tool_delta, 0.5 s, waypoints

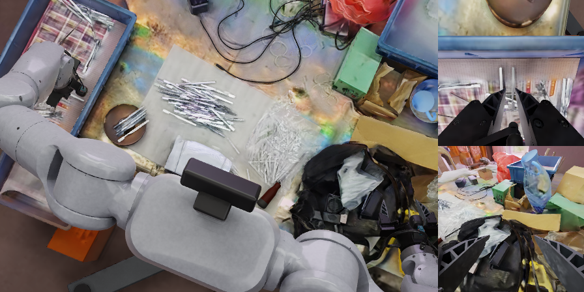R 452 1468 87, 0 61 79, 100 -1 1, 78. L -418 1590 410, -5 100 2, -44 0 -90, 16. Camera 1641, 0 99 16, 100 0 0

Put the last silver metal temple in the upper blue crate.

L535496398501501499499
